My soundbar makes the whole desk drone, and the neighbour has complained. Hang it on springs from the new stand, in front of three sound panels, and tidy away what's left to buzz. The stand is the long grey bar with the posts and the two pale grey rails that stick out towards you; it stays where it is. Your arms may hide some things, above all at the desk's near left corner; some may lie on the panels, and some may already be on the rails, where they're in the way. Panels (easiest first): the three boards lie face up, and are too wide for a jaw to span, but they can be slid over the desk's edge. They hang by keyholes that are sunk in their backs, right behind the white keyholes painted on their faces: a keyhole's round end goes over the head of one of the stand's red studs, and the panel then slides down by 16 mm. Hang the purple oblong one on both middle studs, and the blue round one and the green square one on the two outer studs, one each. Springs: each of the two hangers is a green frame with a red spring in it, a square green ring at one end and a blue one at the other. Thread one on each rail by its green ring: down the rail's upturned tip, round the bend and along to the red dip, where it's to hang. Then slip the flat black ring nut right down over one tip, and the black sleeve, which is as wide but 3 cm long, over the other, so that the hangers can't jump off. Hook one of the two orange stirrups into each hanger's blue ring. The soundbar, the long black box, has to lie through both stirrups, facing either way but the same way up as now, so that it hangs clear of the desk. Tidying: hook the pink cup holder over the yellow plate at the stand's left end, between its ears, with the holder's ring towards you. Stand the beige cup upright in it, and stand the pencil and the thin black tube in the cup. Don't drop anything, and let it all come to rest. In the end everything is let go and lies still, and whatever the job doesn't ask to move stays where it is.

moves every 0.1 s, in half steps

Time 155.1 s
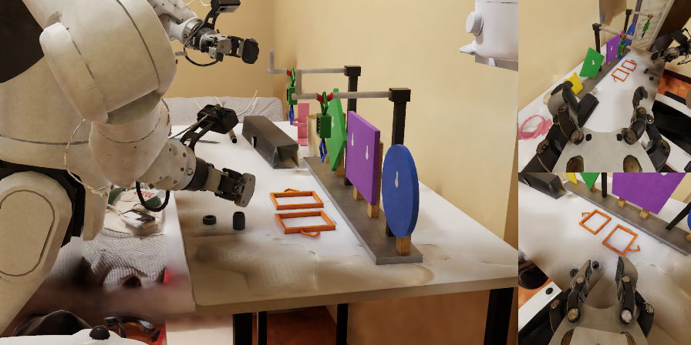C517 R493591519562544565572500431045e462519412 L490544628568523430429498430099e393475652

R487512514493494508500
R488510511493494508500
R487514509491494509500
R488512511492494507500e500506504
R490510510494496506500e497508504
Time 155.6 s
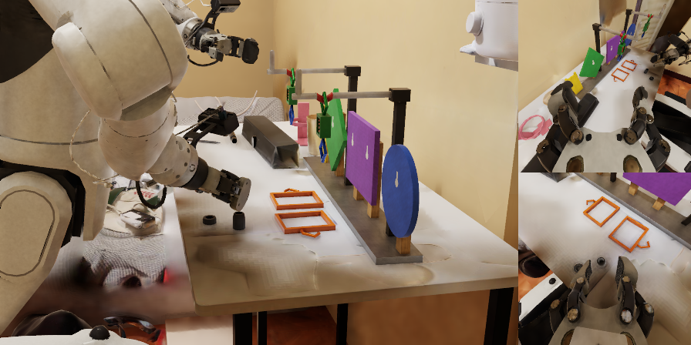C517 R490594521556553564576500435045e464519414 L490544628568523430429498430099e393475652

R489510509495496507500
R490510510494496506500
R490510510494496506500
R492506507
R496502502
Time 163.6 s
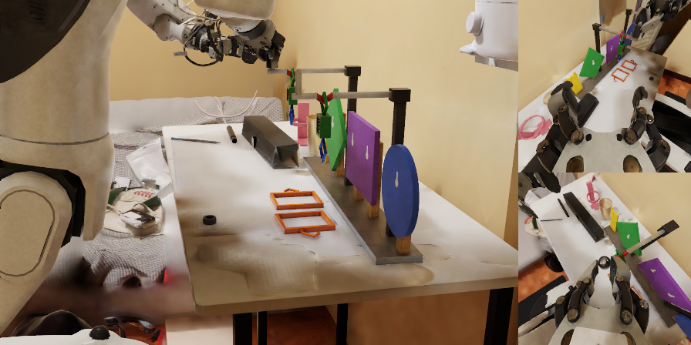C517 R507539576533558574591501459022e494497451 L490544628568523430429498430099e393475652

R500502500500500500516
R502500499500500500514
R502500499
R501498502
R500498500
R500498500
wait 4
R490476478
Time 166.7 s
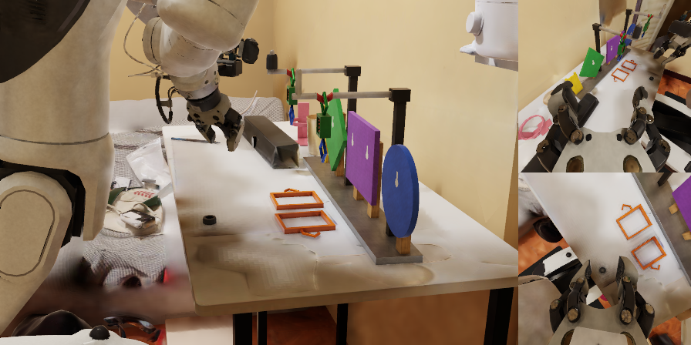C517 R484576542525579556591500459047e487503433 L490544628568523430429498430099e393475652

R482546476493500504500
R479554470490500503500
R474564464489500506500
R480546477493500504500
R485538481495500503500
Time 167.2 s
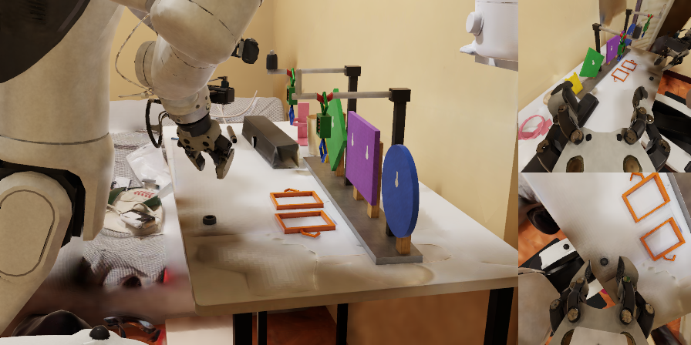C517 R479588536522584550591500459047e486507433 L490544628568523430429498430099e393475652

R486532483495500503500
R486532483495500503500
R491526487496500500500
R491522489496500500500
R493516492
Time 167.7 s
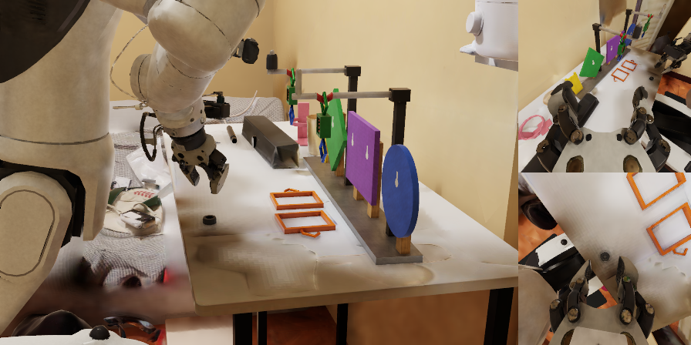C517 R476594532521586547591500459047e485509433 L490544628568523430429498430099e393475652

R493514492
R494514494498500501500
R493516492
R493516492496500502500e491514496
R495510496
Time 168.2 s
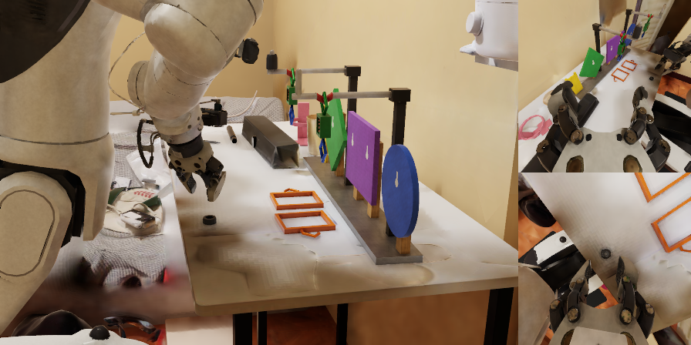C517 R475597531520587545591500459047e484511433 L490544628568523430429498430099e393475652

R499504498
hold
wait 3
R503522505500508500500
R505538509500514500500
R499534507501512502500
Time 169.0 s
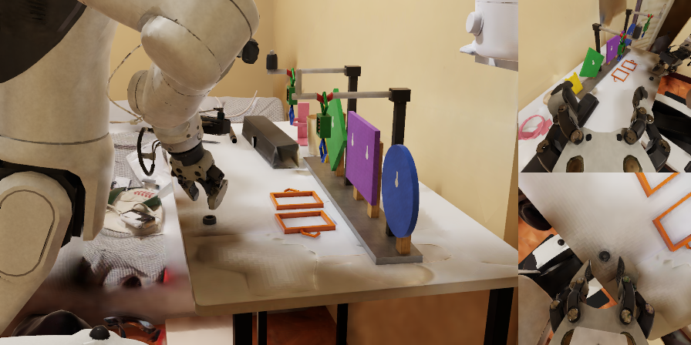C517 R476602531523587544589500454047e483515434 L490544628568523430429498430099e393475652

R498528505501508502500
R501526506500508500500
R501524506500508500500
R499518507
R500516504500504500500
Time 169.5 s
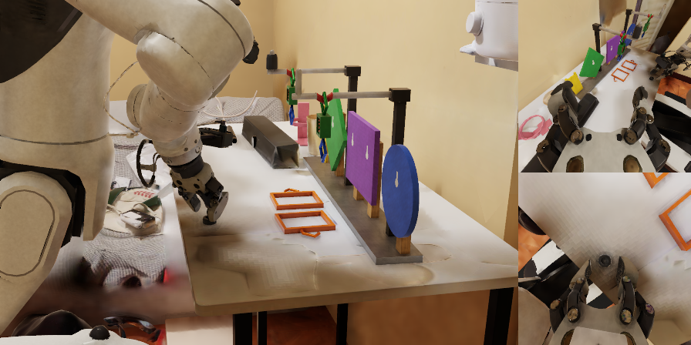C517 R476607532525587543586500449047e481519436 L490544628568523430429498430099e393475652

R500514504e486522499
R499514503e485522497
R498516501
R501512502
R502504504500500500460
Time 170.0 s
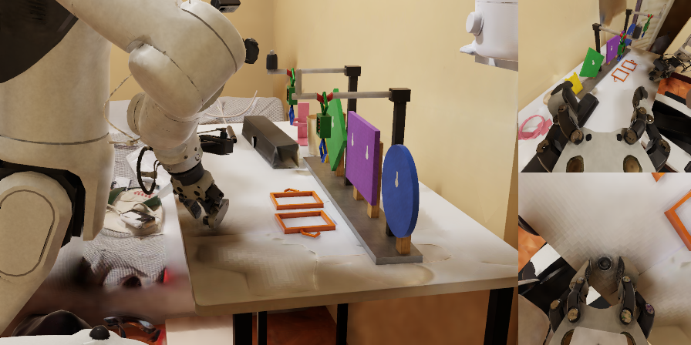C517 R477611533526587542585500448041e479523436 L490544628568523430429498430099e393475652

R500500504500500500460
R499500503500500500465
R500500500500500500476
R500500500500500500476
R500500500500500500476
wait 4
R500470500
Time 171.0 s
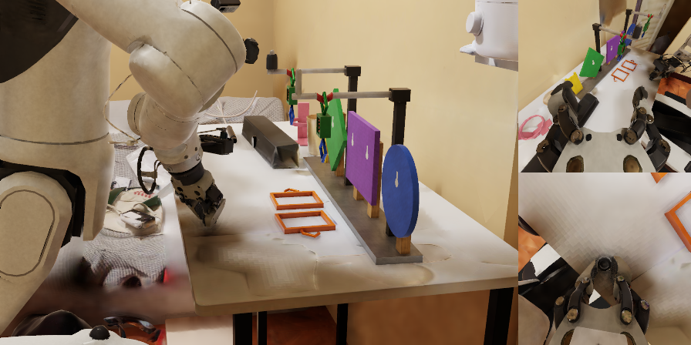C517 R477610533526587542585500448025e479522436 L490544628568523430429498430099e393475652

R500440500
R501420497504494507490
R502418492505486513490
R518408479505484513490
R528398473505482513490
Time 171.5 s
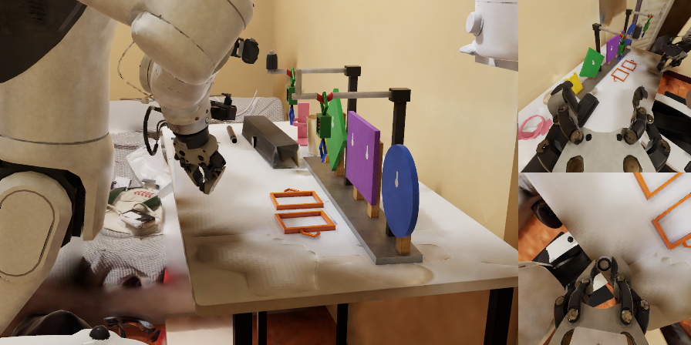C517 R476591530511588546590511458025e481510427 L490544628568523430429498430099e393475652

R540392469505486509490
R545392470506488503490
R545392473505490502490
R548394471504494500490
R551394472504494498490
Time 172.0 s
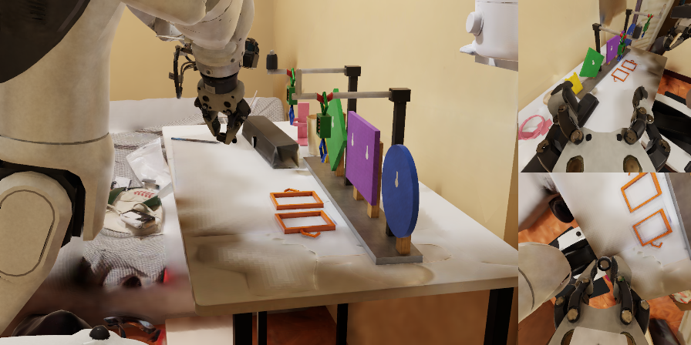C517 R485565522501587550593517468025e476494414 L490544628568523430429498430099e393475652

R550396470503496496490
R554398470502498495490
R556400469502498495490
R562402468502500492490
R566404466501502490490e481454483
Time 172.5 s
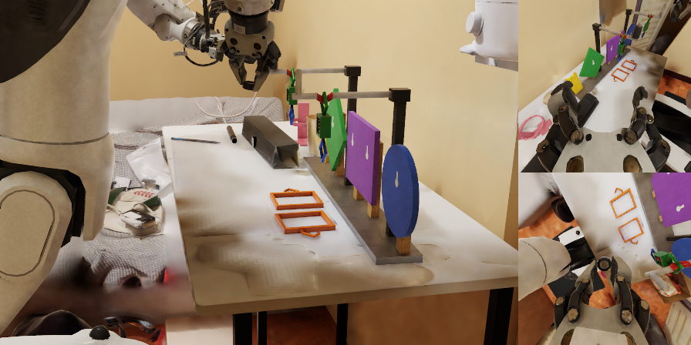C517 R498541514502586551594515471025e471484408 L490544628568523430429498430099e393475652

R573414462499508487490e483456486
R582424457496512484490
R561460469496510489490
R539488483497508490490
R521504488497506495490
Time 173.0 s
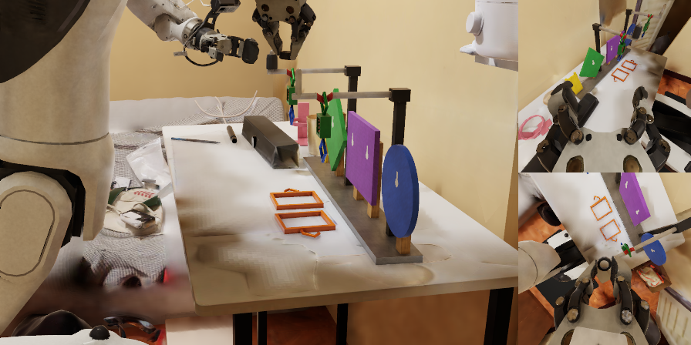C517 R512530507514587548593505464025e469478406 L490544628568523430429498430099e393475652

R516504491498506496490
R514502492500506496490
R514502492500504496490
R512504493498504496490
R512506493498504496490
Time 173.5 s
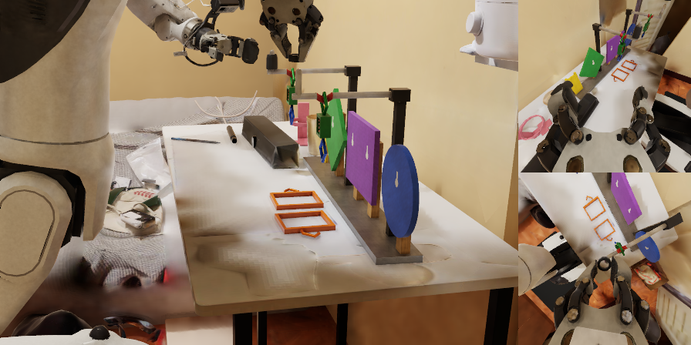C517 R515530505519587546592501460025e468479406 L490544628568523430429498430099e393475652

R507504496
hold
hold
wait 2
R501510497
R501518497
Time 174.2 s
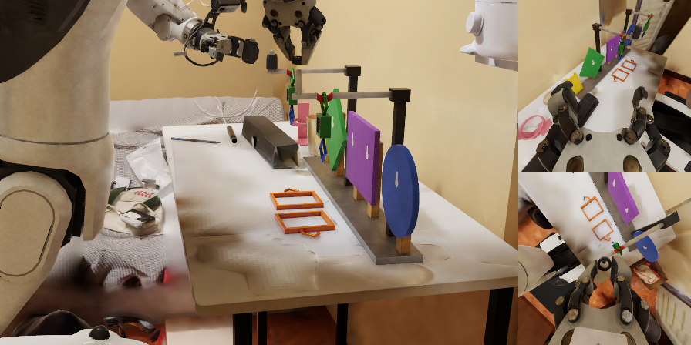C517 R516531504521586546591500459025e468479405 L490544628568523430429498430099e393475652

R499522498
R497522499
R496526500
R496528500
R496524500
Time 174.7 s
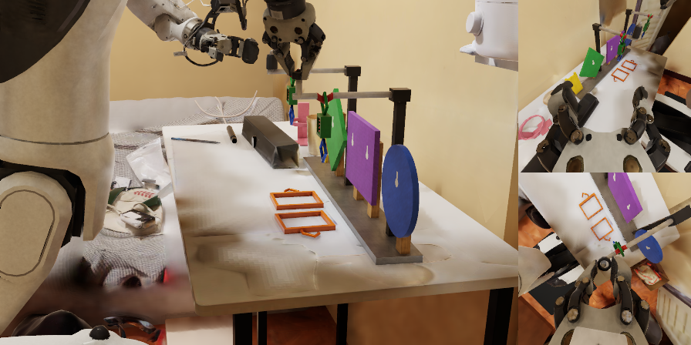C517 R516538504520587546591500459025e468481405 L490544628568523430429498430099e393475652

R498514501
R498510501
R498512501
R498516501
R498516501
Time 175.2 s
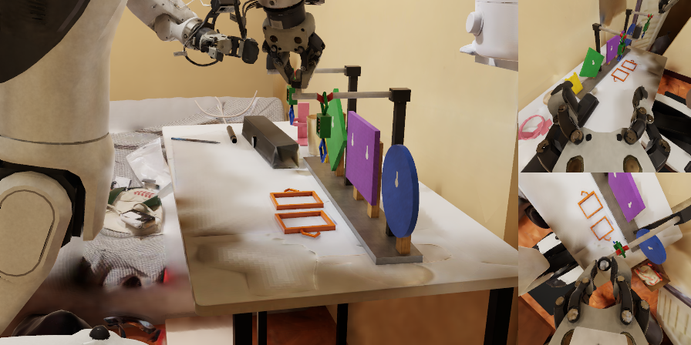C517 R516541504520587546591500459025e468482405 L490544628568523430429498430099e393475652

R498516501
R498510501
R498504501499500498516
R500500500499500498516
R498500501500498500514
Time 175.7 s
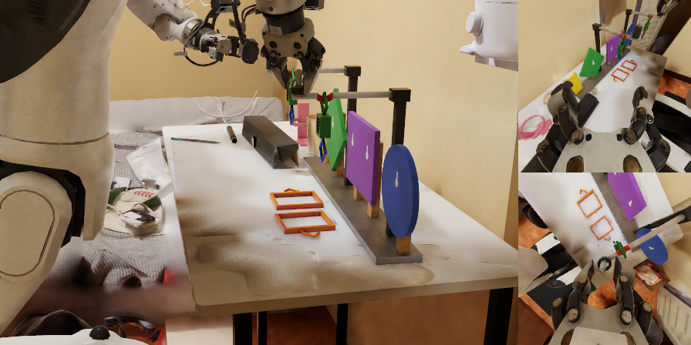C517 R516543504521587545591500459037e467482405 L490544628568523430429498430099e393475652

hold
hold
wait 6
R493468488
R488438475
R490402478500504504500
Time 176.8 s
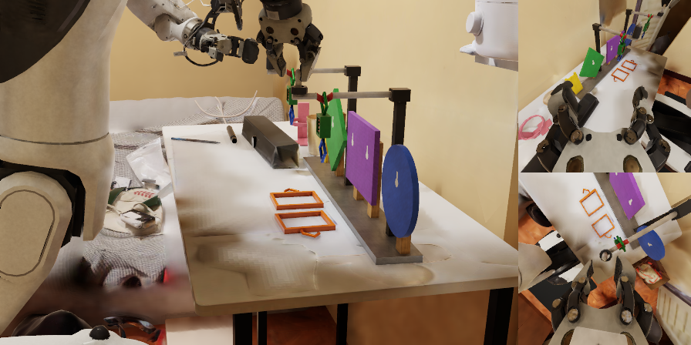C517 R514535501518587545591502459039e466480404 L490544628568523430429498430099e393475652

R488388486500508512500
R496384509499514519485
R496390525499518528485
R493410533500518530490e536434544
R493426533500520530500e528434542
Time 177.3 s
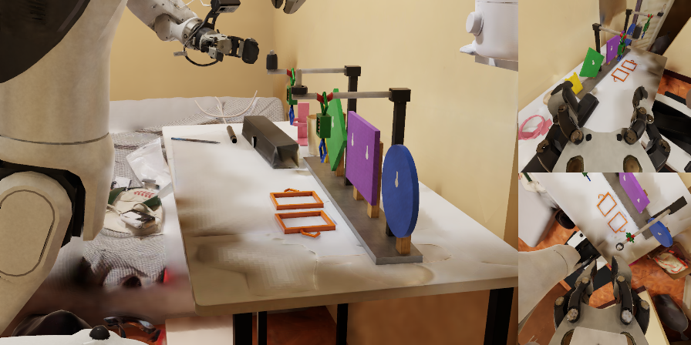C517 R510510505503590544581523447025e471469410 L490544628568523430429498430099e393475652

R491452530498522529500
R487466535499524528500
R483492535499526528500
R482508537498526526500e513476525
R482536542499526523500e513484523
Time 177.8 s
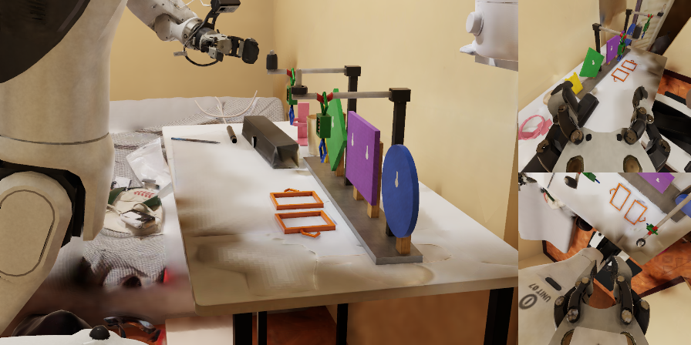C517 R506507514490589545558542430025e476462417 L490544628568523430429498430099e393475652

R485552540497528520500
R487544526499518514500
R487548523498512508500
R492560527497516506500
R485572531494518510500
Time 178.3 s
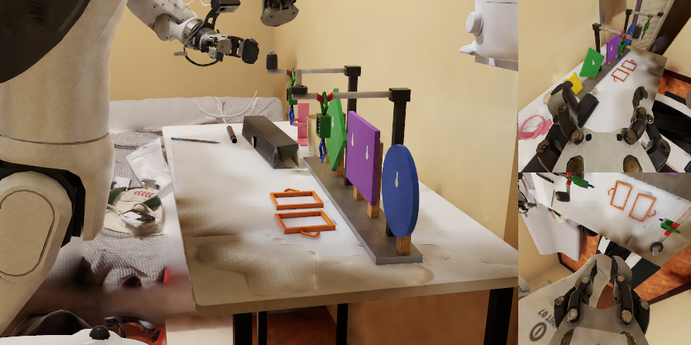C517 R505519522490589545540545420025e480465421 L490544628568523430429498430099e393475652

R488548520497512506500
R490548519497508504500e511502517
R496560523496512502500e514502522
R495574523492512502500
R494550517494508501500
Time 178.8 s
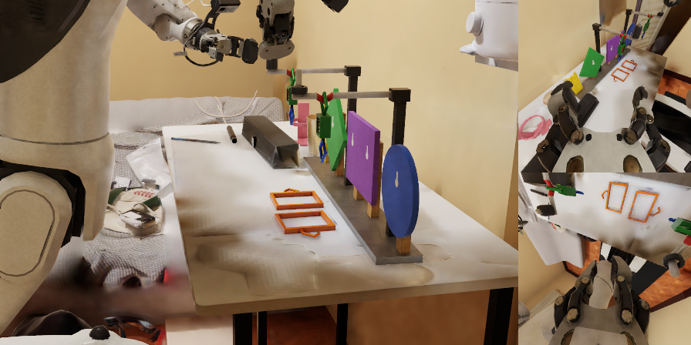C517 R505533527493590543530543415025e484468426 L490544628568523430429498430099e393475652

R494550517494506501500
R501560522494508497500
R498572526492510498500e522506540
R496550518496508500500e513490532
R503548514494506497500
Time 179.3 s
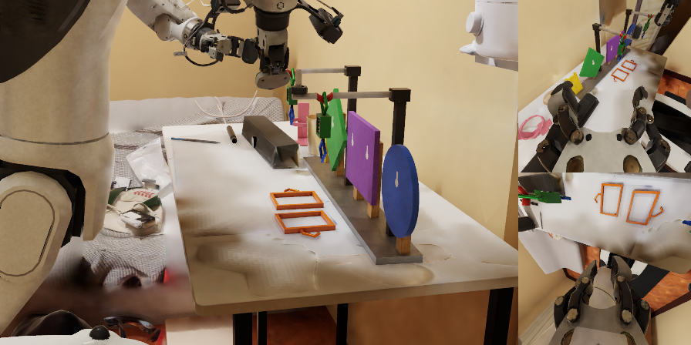C517 R505547533499592539524539411025e488470433 L490544628568523430429498430099e393475652

R512558518492508493500
R504572523490508494500
R500550516492504498500e515494544
R501550518491504496500e515484551
R520558519489506488500
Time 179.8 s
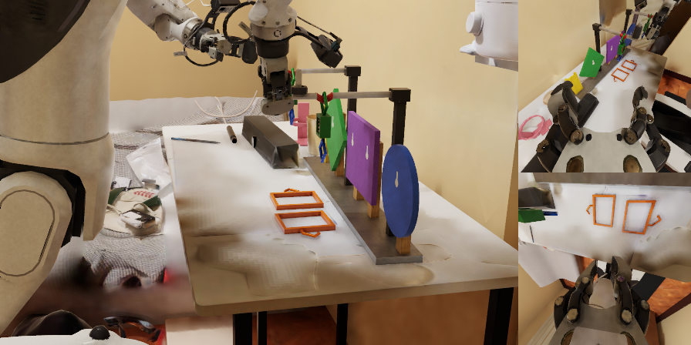C517 R508561538507594533520531407025e492472444 L490544628568523430429498430099e393475652

R513570523488506491500
R503550514491504496500e509502550
R505548518492504493500e508492560
R522556520488504486500
R517568523486502487500
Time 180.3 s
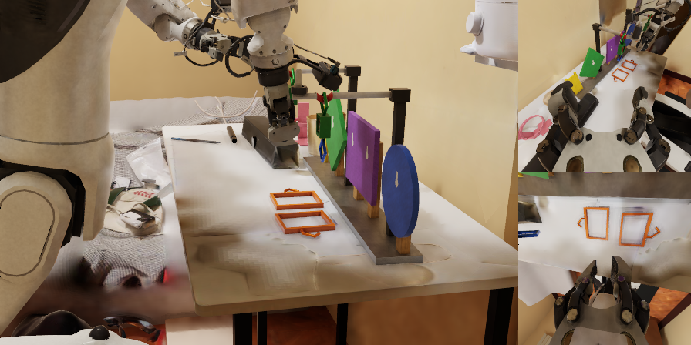C517 R512575543517596524518521404025e495475459 L490544628568523430429498430099e393475652

R506550515490502494500
R510548518489502492500e496500568
R521554521487504489500e494500585
R521554521485502485500
R516546516490502490500
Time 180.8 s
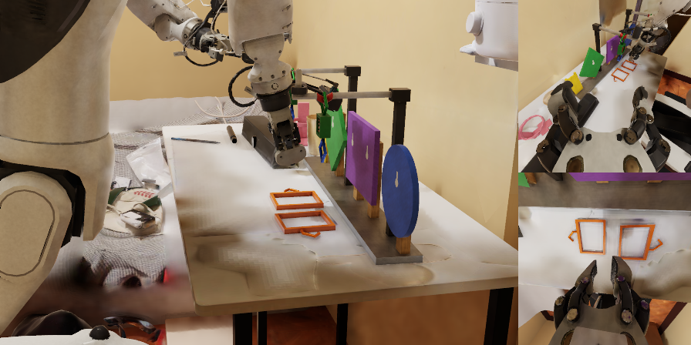C517 R516587548526596513516509402025e494479475 L490544628568523430429498430099e393475652

R508540514492500493500e488512557
R510532510492500493500e486502553
R511522508493500492500
R508518507495502496500
R503518505496500497500
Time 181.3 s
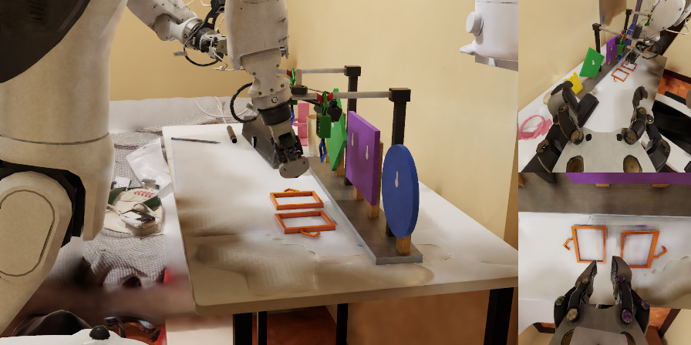C517 R519594550531595508516503401025e492483485 L490544628568523430429498430099e393475652

R501516506496500497500e490502528
R503516505e490500528
R506512506495500496500
R506512503495500496500
R499508503
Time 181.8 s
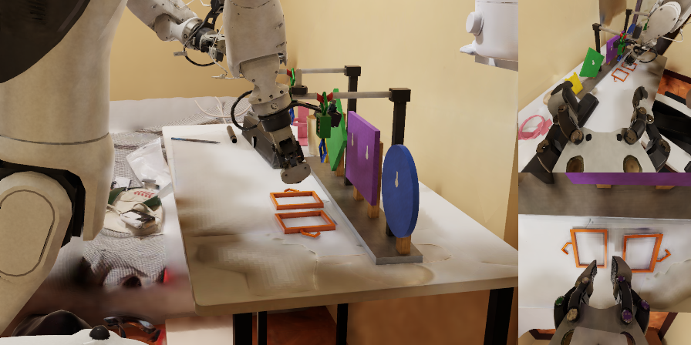C517 R520597551533594506515500401025e490484490 L490544628568523430429498430099e393475652

hold
hold
hold
R503522501
R505540502
R500536500
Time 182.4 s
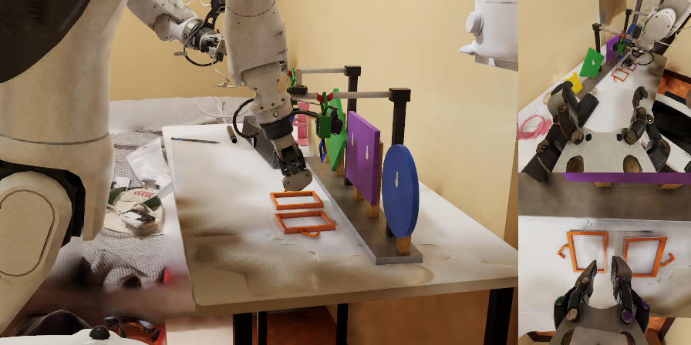C517 R521602551534594505516500401025e489488491 L490544628568523430429498430099e393475652

R501530502
R502526504
R501526502
R499522503
R501518502
